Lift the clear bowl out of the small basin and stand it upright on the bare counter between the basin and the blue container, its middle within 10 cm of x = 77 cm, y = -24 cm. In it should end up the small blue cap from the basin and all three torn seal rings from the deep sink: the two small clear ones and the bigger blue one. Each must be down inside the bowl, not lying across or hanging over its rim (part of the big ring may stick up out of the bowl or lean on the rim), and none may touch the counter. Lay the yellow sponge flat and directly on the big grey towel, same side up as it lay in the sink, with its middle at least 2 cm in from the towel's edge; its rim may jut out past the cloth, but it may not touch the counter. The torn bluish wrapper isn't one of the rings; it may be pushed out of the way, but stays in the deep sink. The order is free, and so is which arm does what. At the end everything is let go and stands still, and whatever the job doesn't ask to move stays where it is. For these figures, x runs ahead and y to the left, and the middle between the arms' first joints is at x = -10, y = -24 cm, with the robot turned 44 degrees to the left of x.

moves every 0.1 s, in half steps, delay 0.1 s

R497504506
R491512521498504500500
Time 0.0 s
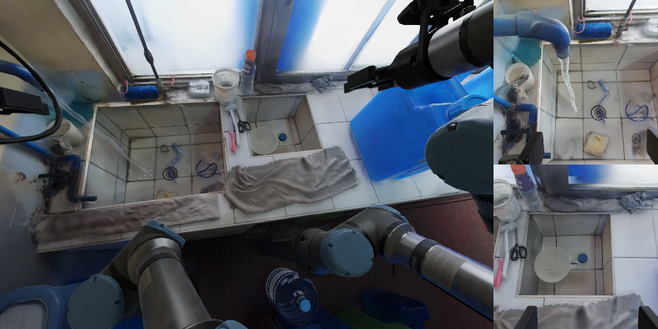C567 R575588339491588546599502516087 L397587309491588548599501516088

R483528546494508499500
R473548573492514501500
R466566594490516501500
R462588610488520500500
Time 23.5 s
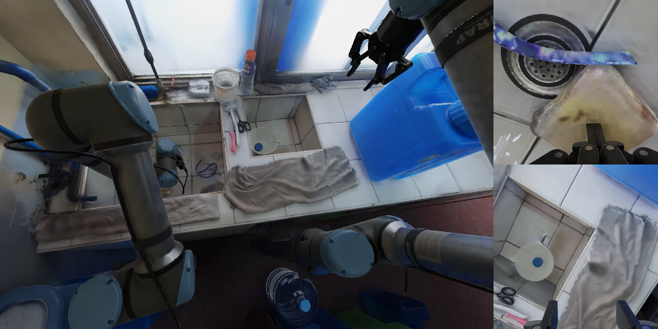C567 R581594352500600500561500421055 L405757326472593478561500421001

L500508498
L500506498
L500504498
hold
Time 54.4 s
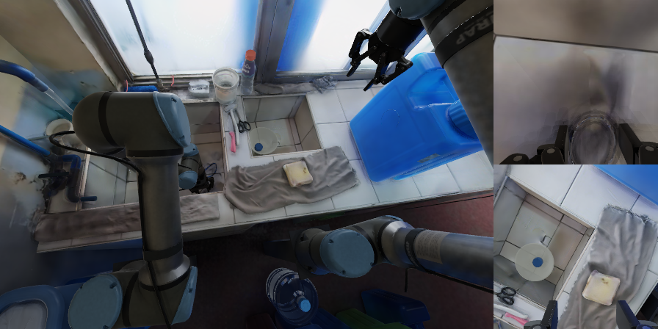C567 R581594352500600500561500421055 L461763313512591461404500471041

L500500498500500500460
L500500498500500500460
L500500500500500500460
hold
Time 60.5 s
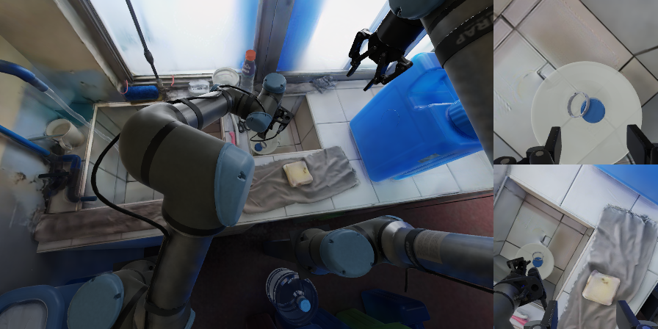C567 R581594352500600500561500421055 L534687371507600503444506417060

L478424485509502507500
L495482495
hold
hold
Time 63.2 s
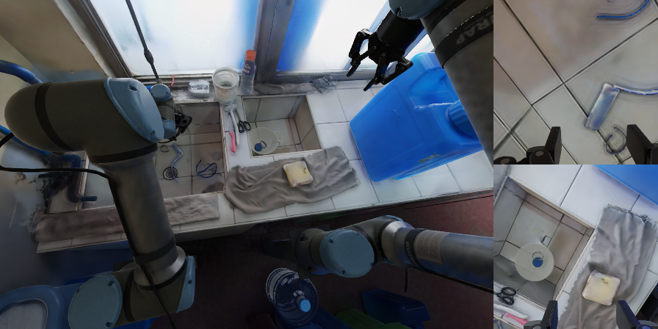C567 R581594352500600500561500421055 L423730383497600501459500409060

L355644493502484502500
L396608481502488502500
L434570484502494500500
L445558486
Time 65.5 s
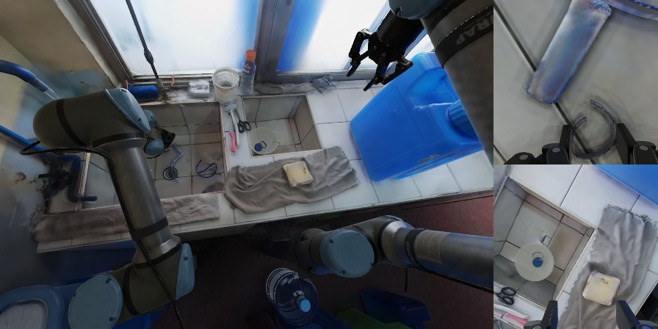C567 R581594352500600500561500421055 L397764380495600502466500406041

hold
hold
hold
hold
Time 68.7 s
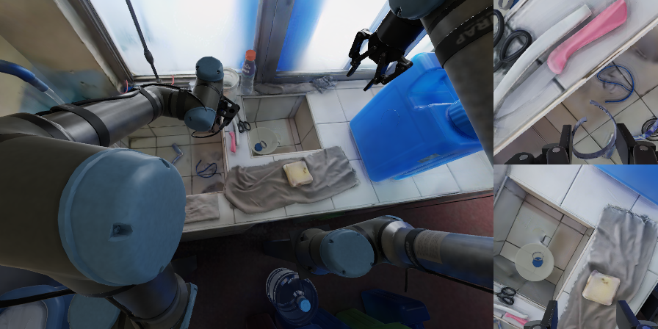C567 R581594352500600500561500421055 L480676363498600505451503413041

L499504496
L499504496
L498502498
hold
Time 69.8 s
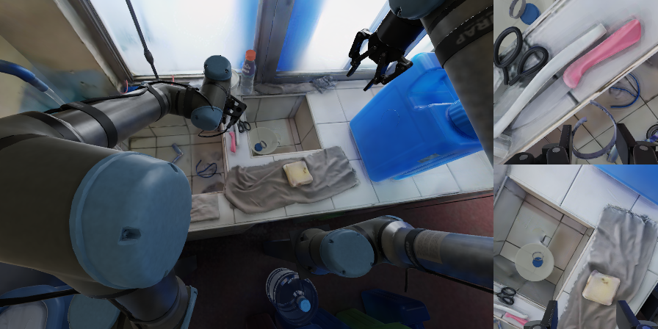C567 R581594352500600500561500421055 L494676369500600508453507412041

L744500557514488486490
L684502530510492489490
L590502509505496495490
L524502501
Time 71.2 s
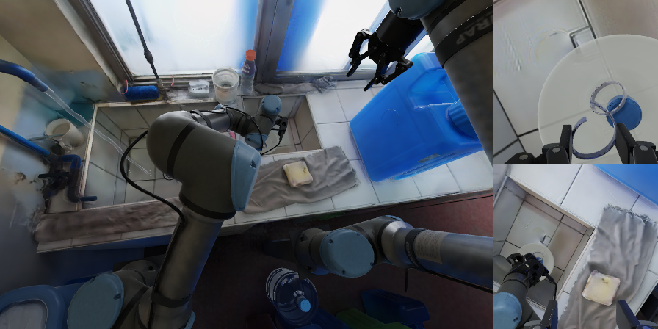C567 R581594352500600500561500421055 L537726382508598517483518403041

L505522497
hold
hold
hold
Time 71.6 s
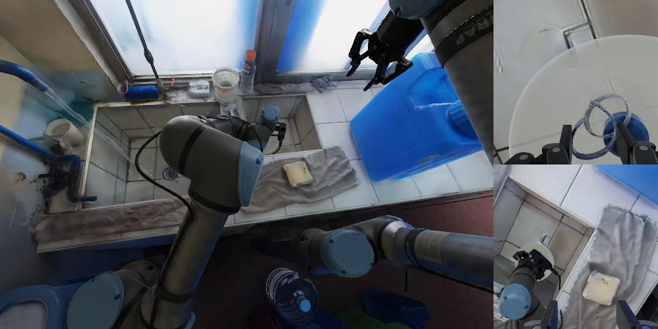C567 R581594352500600500561500421055 L537729381507598517484518403041

L502486500500500500514
L502474500500500500511
L500478500500500500511
L500490498500500500508
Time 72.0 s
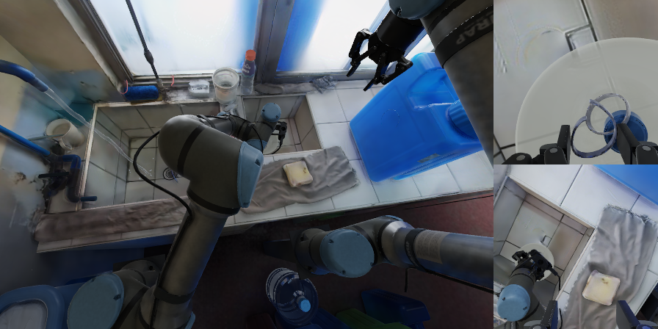C567 R581594352500600500561500421055 L538726381507598517484518403053

hold
hold
hold
hold
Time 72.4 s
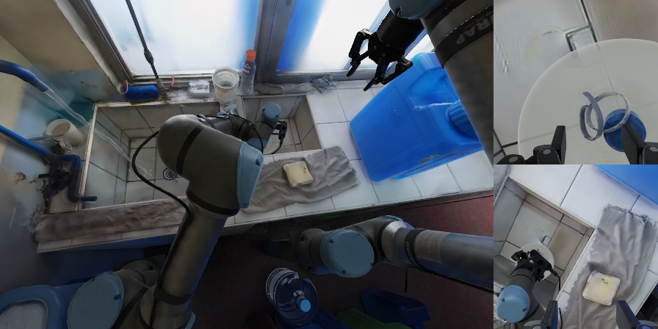C567 R581594352500600500561500421055 L538726381507598517484518403052

L495468505498496498500
L480394511497488493500
L458306512496480487500
L441254504494474485500
L437264489494476485500
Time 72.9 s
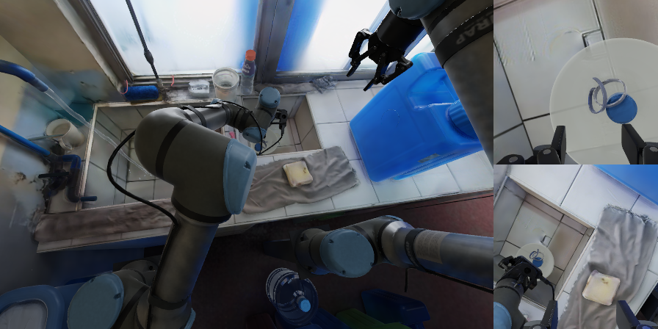C567 R581594352500600500561500421055 L532698383511598516495517402052

L454332483495482489500
L475422488499492494500
L494482497
hold
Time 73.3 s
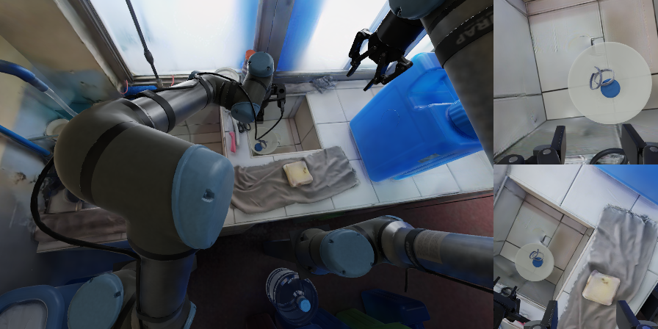C567 R581594352500600500561500421055 L526677380515598515503515401052

hold
hold
L469500506498494498500
L395500513499484496500
L302498512499470490500
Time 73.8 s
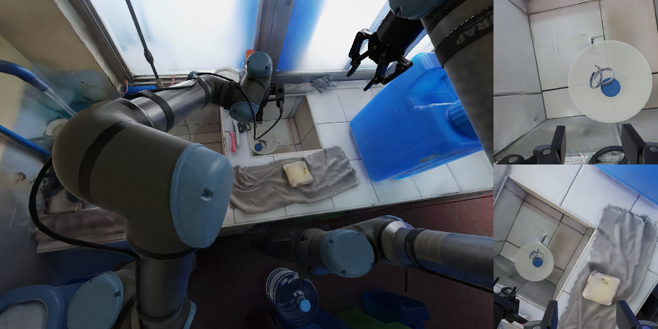C567 R581594352500600500561500421055 L520677381515598515507514401052

L240498497502462488500
L231498476502458486500
L269500461504462488500
L348500464503474490500
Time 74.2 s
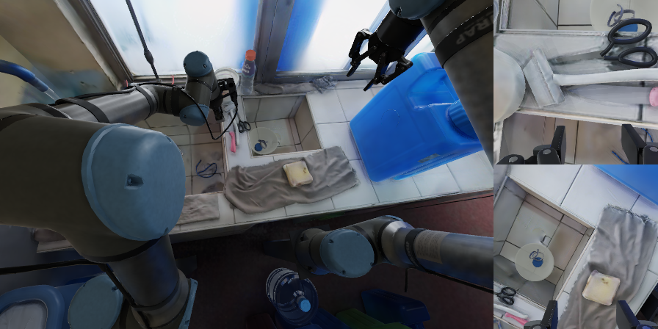C567 R581594352500600500561500421055 L474677378519596520532513406052

L430500480503488496500
L483498493
L500498500
hold
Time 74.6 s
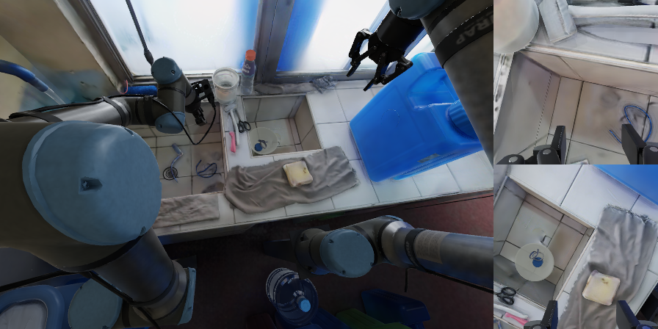C567 R581594352500600500561500421055 L465677376519596522537514408052

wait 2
L498524500498498500500
L492588497494492497500
L486674484486484496500
L482746459480478495500
L480780426479474495500
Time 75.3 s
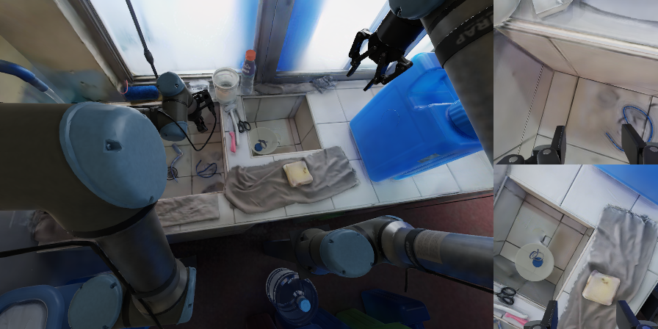C567 R581594352500600500561500421055 L463702374519596518545507411052

L481782396479474495500
L485750379480474495500
L492696386482480495500
L496624417488486496500
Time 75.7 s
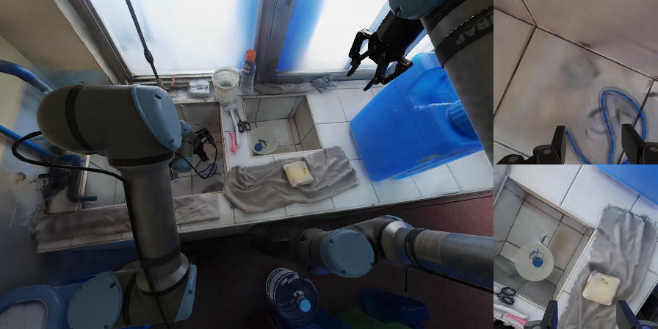C567 R581594352500600500561500421055 L460748354520598509558496419052

L498556459494494499500
L500514488
L500502498
hold
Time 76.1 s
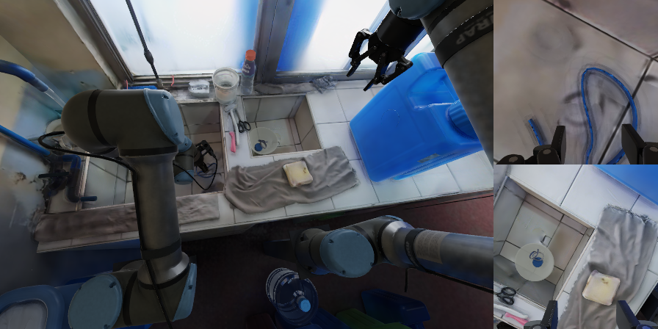C567 R581594352500600500561500421055 L460755349520598507560494421052

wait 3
L502518500
L507548505
L509560509500498500500
L507540507
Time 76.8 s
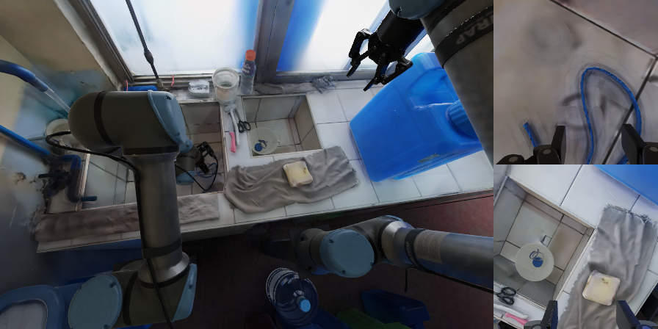C567 R581594352500600500561500421055 L461762350520598507561493421052

L502512502
hold
hold
hold
L500500502500500500460
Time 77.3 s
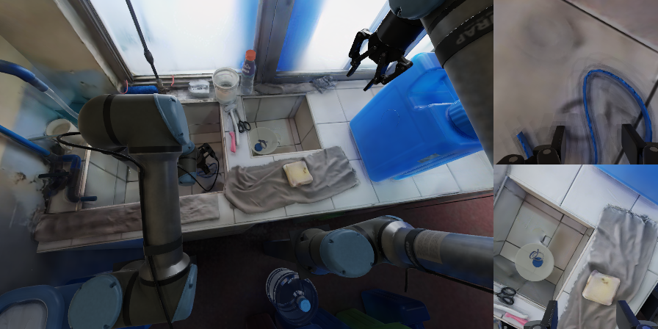C567 R581594352500600500561500421055 L461763350520598507561493421052

L500500500500500500460
L500500500500500500460
L500500500500500500464
L500500500500500500478
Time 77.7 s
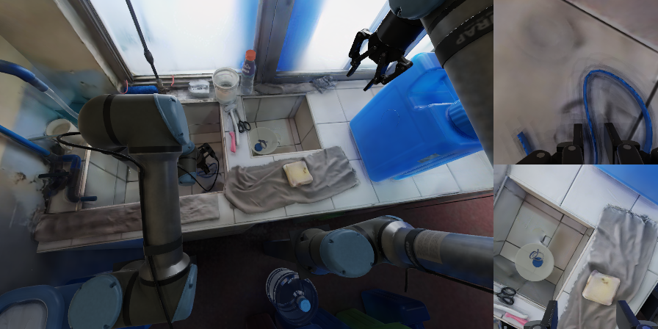C567 R581594352500600500561500421055 L461763350520598507561493421012

L500500500500500500489
hold
hold
hold
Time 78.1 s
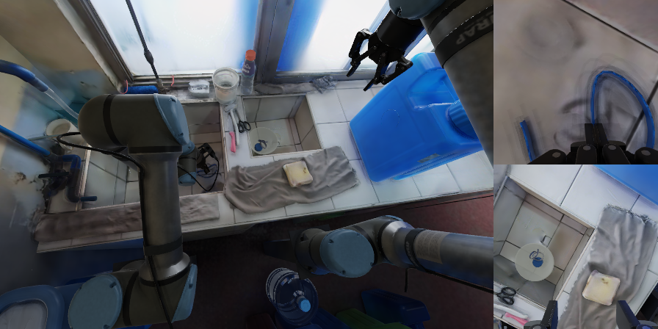C567 R581594352500600500561500421055 L461763350520598507561493421003

hold
L499488508
L497454532502502498497
L495404562506502499497
L493350590508504499497
L490308596510504499497
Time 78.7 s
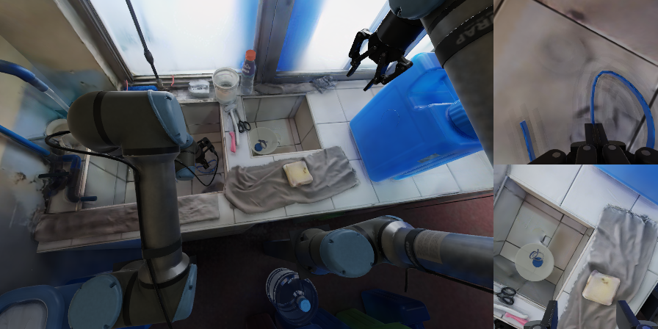C567 R581594352500600500561500421055 L461749358521597509560494420003

L491274592510504499497
L493256576512504498497
L496250558512504500497
L497264534512504500497
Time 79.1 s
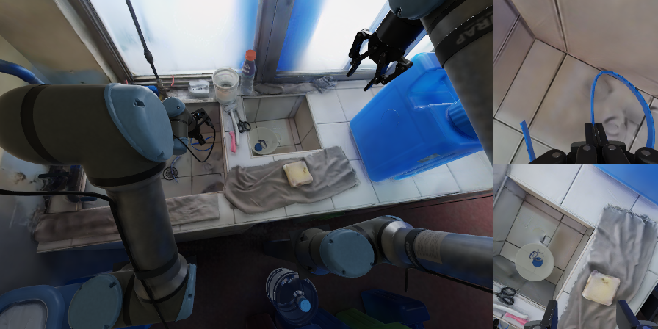C567 R581594352500600500561500421055 L460707373522596515558499419003

L498290514510504499497
L500336500508502499497
L501394496
L500452498
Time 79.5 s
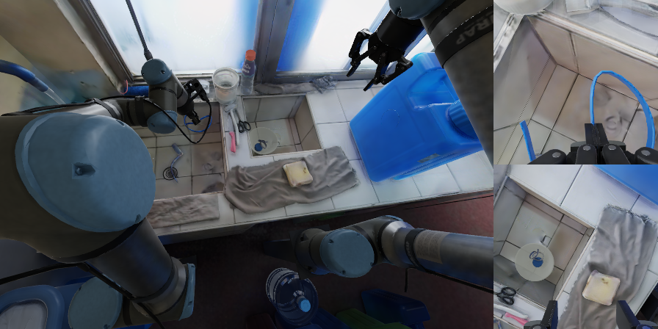C567 R581594352500600500561500421055 L459676374522596519557503418003

L500486502
L500496502
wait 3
L515498506500504500497
L562498521498512502497
L630498539493524503497
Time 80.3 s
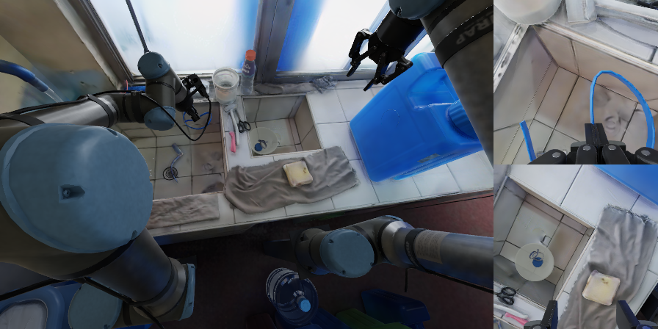C567 R581594352500600500561500421055 L463674375522596519555503416003

L696500544491532505497
L745502535489538505497
L775506511489542507497
L779508483491542507497
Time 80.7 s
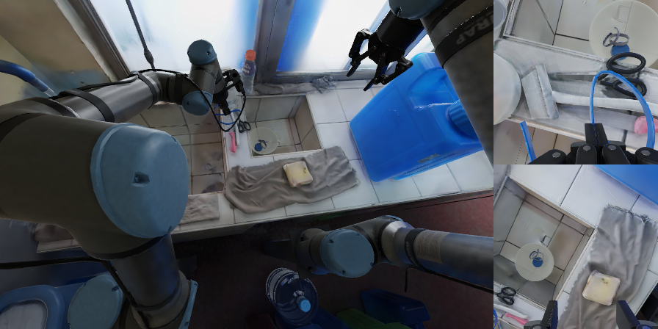C567 R581594352500600500561500421055 L503674381523597508535499406003

L758510460493538507497
L709510453495530507497
L637510463495520505497
L559506480498508502497
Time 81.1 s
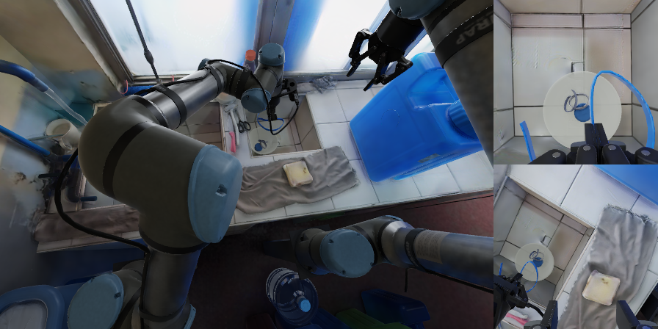C567 R581594352500600500561500421055 L543675374519598500515497401003

L515504494
hold
hold
hold
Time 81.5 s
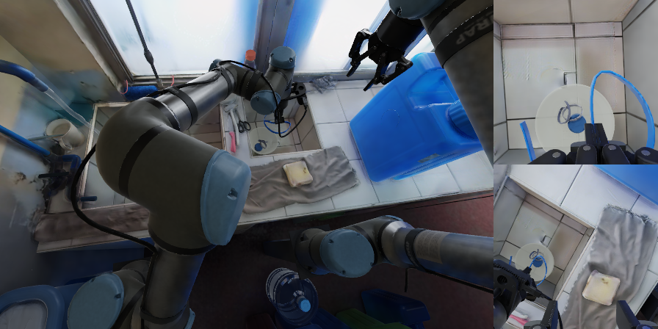C567 R581594352500600500561500421055 L545675373519598499514496401003

L495530505497500504497
L484604514488500512497
L467694520477498523497
L452750511470498528497
L448746497472498526497
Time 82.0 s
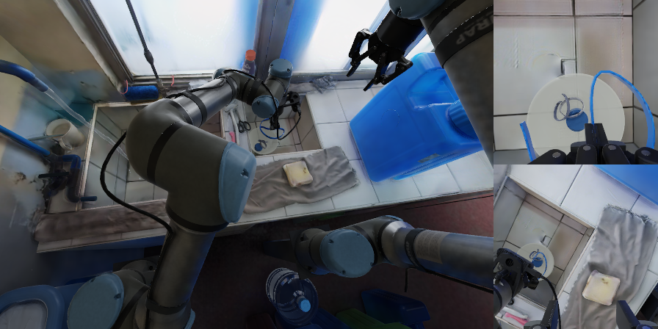C567 R581594352500600500561500421055 L541703376508599488516487402003

L457678490479500519497
L479588493491500509497
L492522499
hold
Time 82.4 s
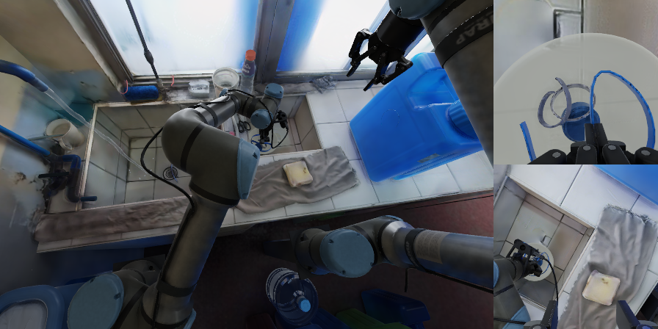C567 R581594352500600500561500421055 L535726374500598479518480404003

hold
hold
hold
R500500500500500500475 L500498500500500500515
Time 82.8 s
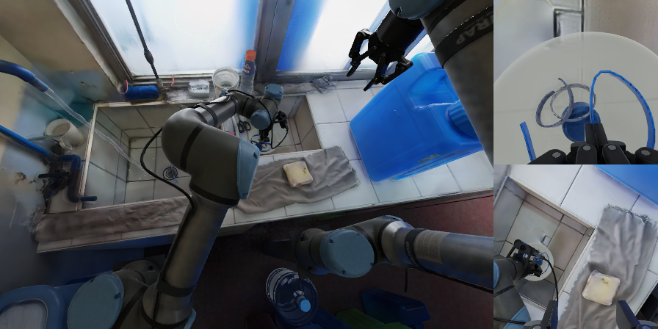C567 R581594352500600500561500421055 L535726374500598479518480404003

R500500500500500500475 L500496500500500500515
R500500500500500500476 L500494500500500502515
R500500500500500500491 L500494500500500502505
L500494500
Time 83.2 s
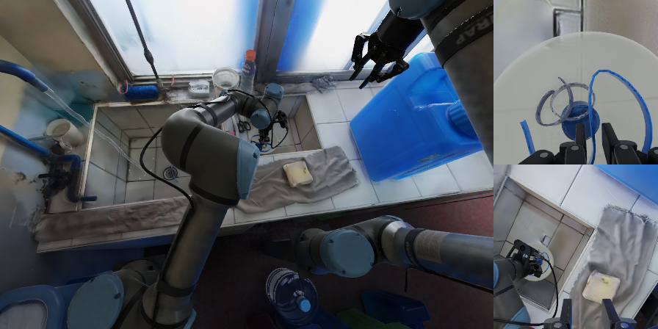C567 R581594352500600500561500421030 L535725375500598479518480404018

L502494498
L502492498
L502494498
L502496498
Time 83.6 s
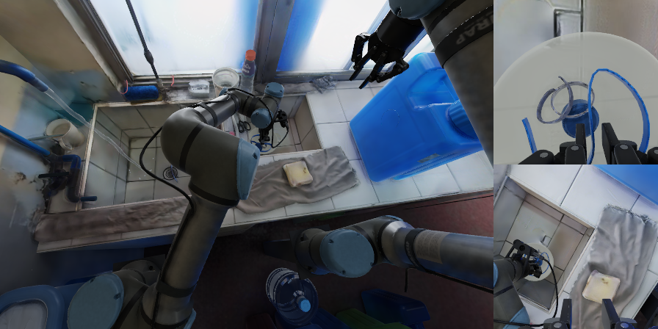C567 R581594352500600500561500421030 L535724375500598479518480404018

L502496498
L502494500
L500494500
L500496500
